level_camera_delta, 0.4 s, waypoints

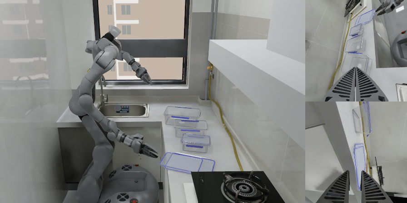R 25 956 1578, 88 26 -39, 19 -96 -22, 33. L -15 648 2218, 63 61 -48, -72 69 -8, 0. Base. Camera 978, 0 34 94, 100 0 0

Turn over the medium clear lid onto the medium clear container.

R504510495487502506501 L500499500500500499500 B499500500
